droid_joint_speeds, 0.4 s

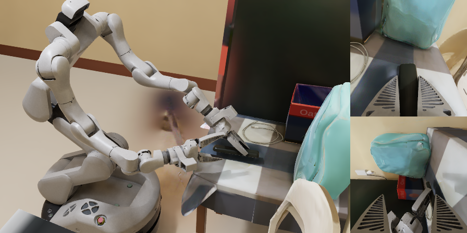R joints -37 3 22 -75 76 -58 8, 696 -76 139, 78 62 -1, 0 -1 -100, 119. L joints 20 0 20 -74 -46 40 35, 780 45 50, 78 -11 -61, 7 -96 27, 49. Base. Camera 998 -1459 1252, -29 77 -56, 94 35 0

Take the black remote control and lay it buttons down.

[-0.02, -0.01, 0.04, -0.04, 0.04, -0.02, -0.03, 0.00, -0.15, -0.09, 0.20, 0.24, 0.18, 0.02, 0.15, 0.93, 0.000, 0.000, 0.000]
